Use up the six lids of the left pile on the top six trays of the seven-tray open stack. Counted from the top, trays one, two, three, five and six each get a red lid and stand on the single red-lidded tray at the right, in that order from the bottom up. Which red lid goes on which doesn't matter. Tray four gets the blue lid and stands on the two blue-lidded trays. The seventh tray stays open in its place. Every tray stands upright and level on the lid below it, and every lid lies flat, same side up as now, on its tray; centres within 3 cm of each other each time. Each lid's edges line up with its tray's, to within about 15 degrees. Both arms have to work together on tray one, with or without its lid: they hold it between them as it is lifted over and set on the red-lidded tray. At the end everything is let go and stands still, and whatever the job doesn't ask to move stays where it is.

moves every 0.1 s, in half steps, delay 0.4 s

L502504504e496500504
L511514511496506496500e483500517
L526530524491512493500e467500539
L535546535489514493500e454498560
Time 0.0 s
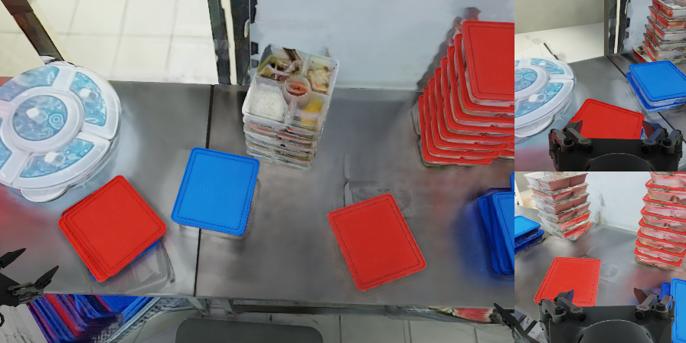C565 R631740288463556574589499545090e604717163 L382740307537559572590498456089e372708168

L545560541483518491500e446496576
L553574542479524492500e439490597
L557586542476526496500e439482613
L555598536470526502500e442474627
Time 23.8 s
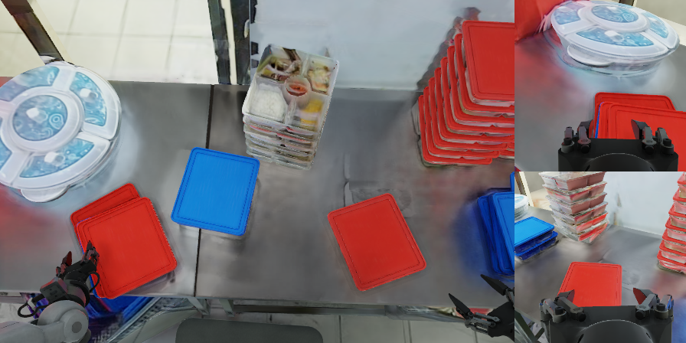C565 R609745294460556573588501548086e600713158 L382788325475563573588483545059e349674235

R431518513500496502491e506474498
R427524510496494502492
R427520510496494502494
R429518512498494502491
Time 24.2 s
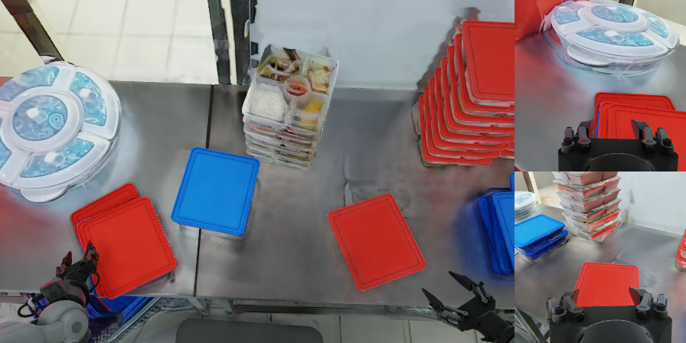C565 R595749297457556571586503550076e600712157 L382788325475563573588483545059e349674235

R427518514500494502492e519476513
R429518514498494502494e523468514
R426524508496494502490
R425522512498494502492
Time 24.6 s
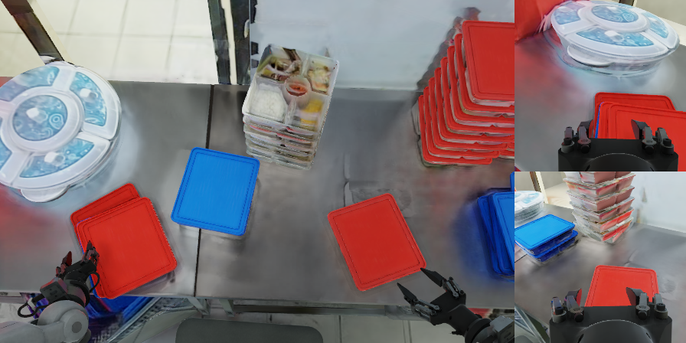C565 R582753299455557569585504552067e601709157 L382788325475563573588483545059e349674235

R427518512498494502494e528482528
R427516512498494502491e535476533
R425522510496494502492
R427520510498494502494
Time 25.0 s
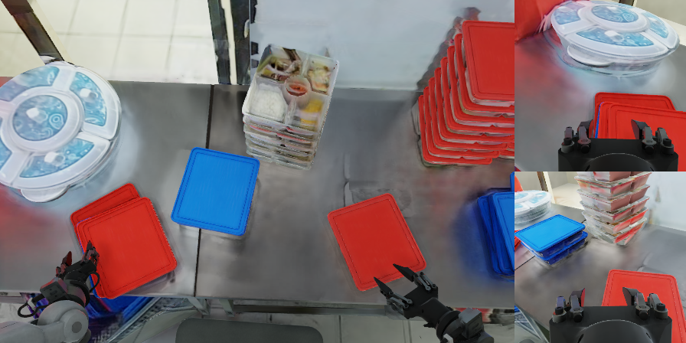C565 R569757303453556568584505554056e605706160 L382788325475563573588483545059e349674235

R427518512498492502491
R423518512498492504492e543482561
R427516512498494502494e543476565
R426522506496494500491
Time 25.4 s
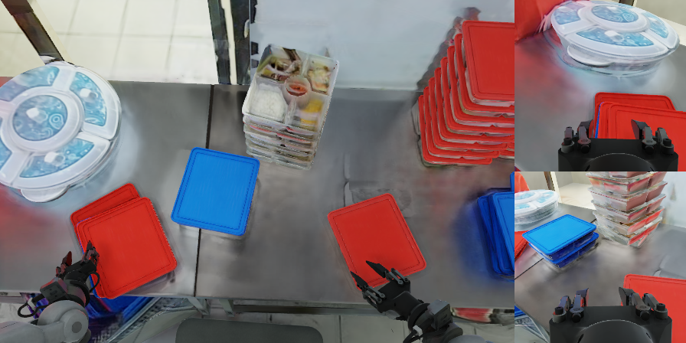C565 R556761306451556566583507556046e611703167 L382788325475563573588483545059e349674235

R422520508498492502492
R425518510498492502494
R427520510498492502500
R423520510498492502500
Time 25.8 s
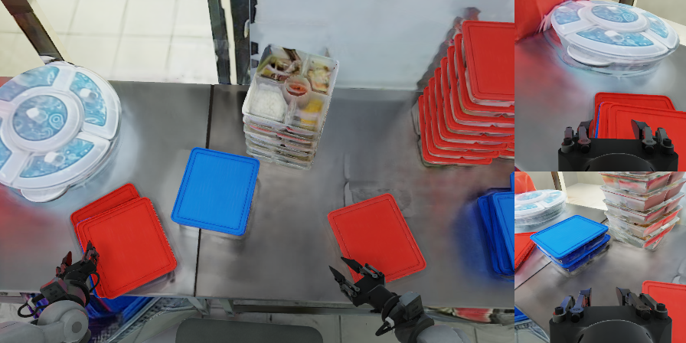C565 R543764309448556565581508558037e618701178 L382788325475563573588483545059e349674235

R426522506498492500500
R426522506498492498500
R424522506498492500500
R426524504498490500500
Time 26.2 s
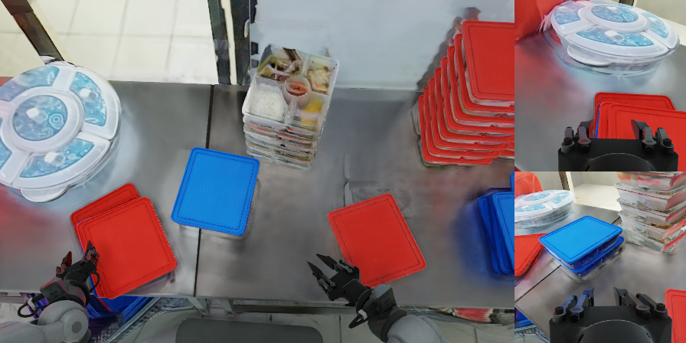C565 R530767312446555563580510560031e625696196 L382788325475563573588483545059e349674235

R428530504496490498500
R424528506496492498500
R426522506498492500500
R424522504498490500500
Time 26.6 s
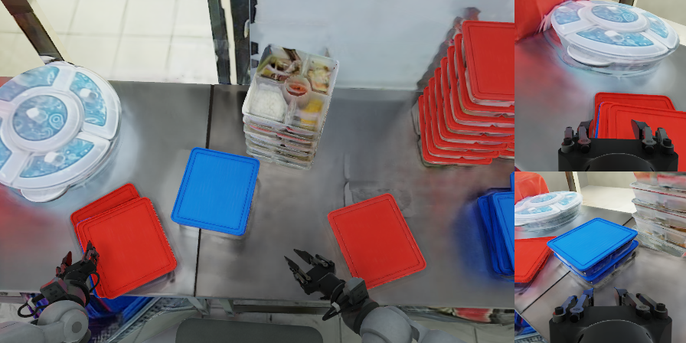C565 R516770315443554562578511561031e628688224 L382788325475563573588483545059e349674235

R424524508498492500500
R427520510498494500500
R426522508498494500500
R425520510500494502500
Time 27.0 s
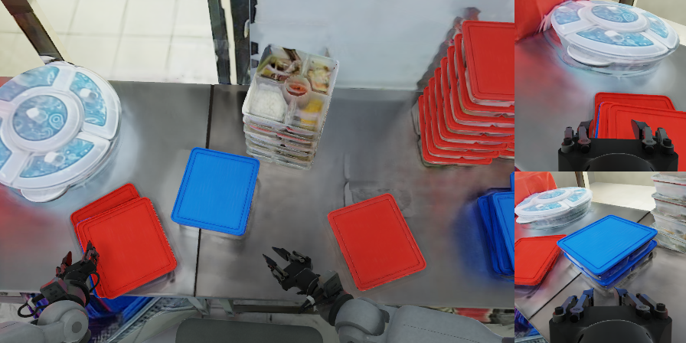C565 R503774318441555559576513564031e622683250 L382788325475563573588483545059e349674235

R429520510498494502500
R429520510498494502500
R427518514500494502500
R429520510498494502500
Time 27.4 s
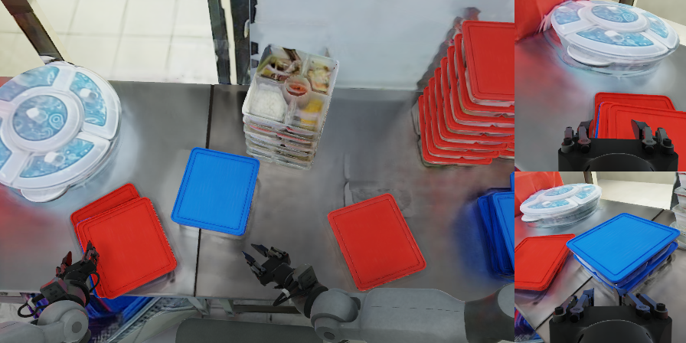C565 R490778321439555557574514566031e612686268 L382788325475563573588483545059e349674235

R429518512
R427518514500496502500
R427516510500494502500e449534536
R429520512498494502500
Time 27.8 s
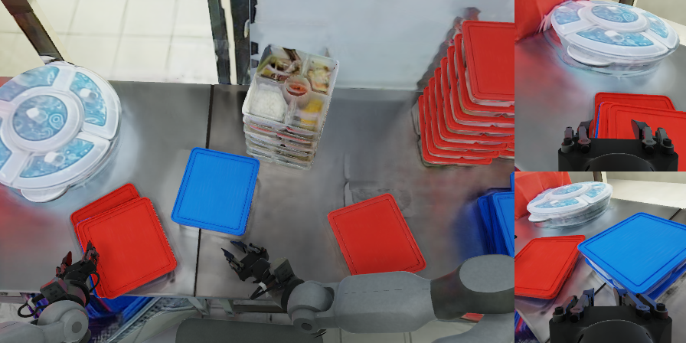C565 R476782323437555555572515568031e602691280 L382788325475563573588483545059e349674235

R427520514
R431518511498496502500
R429516510498494502500
R431518513
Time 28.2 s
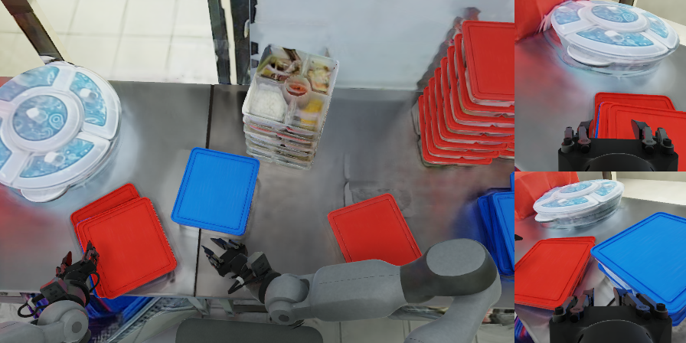C565 R463786326435555553570516570031e591696289 L382788325475563573588483545059e349674235

R437516511500496502500
R456510503
R466510505
R466508505498498500500
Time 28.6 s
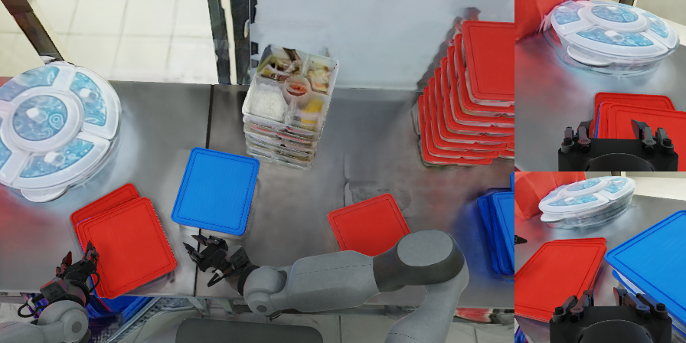C565 R450789329433555550568518571031e581701294 L382788325475563573588483545059e349674235

R468508504
R474504504e488522499
R478504504e494524496
R484504503500498502500
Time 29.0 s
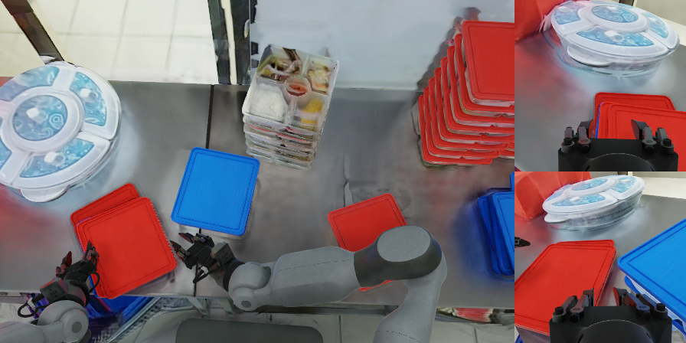C565 R442792331432554549567518572031e573705297 L382788325475563573588483545059e349674235

R486504503
R488504503
R486504501
R486502501
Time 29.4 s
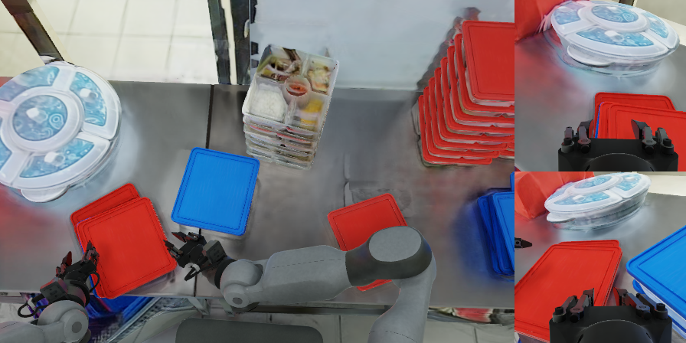C565 R437793332431554548566519573031e570708298 L382788325475563573588483545059e349674235

R490502501
R494500500e504514496
Re506514494
hold
